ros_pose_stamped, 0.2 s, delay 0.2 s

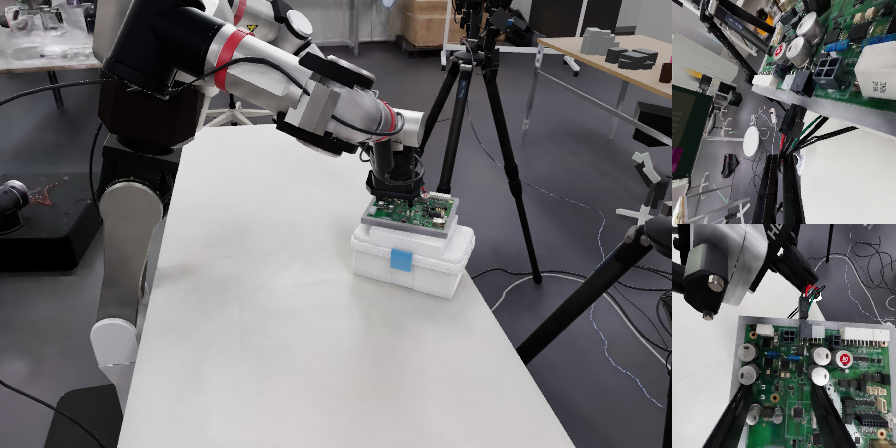R 427 -20 169, 20 40 -89, 90 -44 1, 59. L 519 102 143, 56 -63 -53, -72 -5 -70, 3. Camera 124 -1061 749, 14 85 -51, 99 -16 0
right_pose: {position: {x: 0.4270, y: -0.0197, z: 0.1690}, orientation: {x: -0.824, y: -0.518, z: -0.197, w: 0.119}}
right_gripper: {position: 0.0594}
left_pose: {position: {x: 0.5188, y: 0.1020, z: 0.1432}, orientation: {x: -0.539, y: 0.690, z: -0.482, w: 0.028}}
left_gripper: {position: 0.0029}

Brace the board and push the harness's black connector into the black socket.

right_pose: {position: {x: 0.4247, y: -0.0221, z: 0.1660}, orientation: {x: -0.825, y: -0.518, z: -0.191, w: 0.117}}
right_gripper: {position: 0.0591}
left_pose: {position: {x: 0.5181, y: 0.0932, z: 0.1480}, orientation: {x: -0.535, y: 0.688, z: -0.489, w: 0.026}}
left_gripper: {position: 0.0000}
